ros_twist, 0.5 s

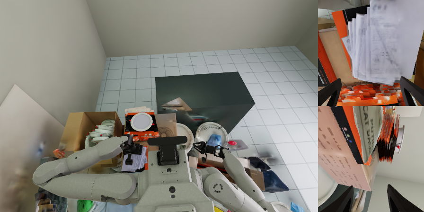R 296 -240 76, 41 86 -30, 14 27 95, 49. L 250 211 153, -2 -8 -100, 14 99 -9, 84. Camera -102 45 1220, 57 -2 -82, -6 -100 -2

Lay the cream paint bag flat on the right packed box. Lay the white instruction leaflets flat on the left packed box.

finished: true
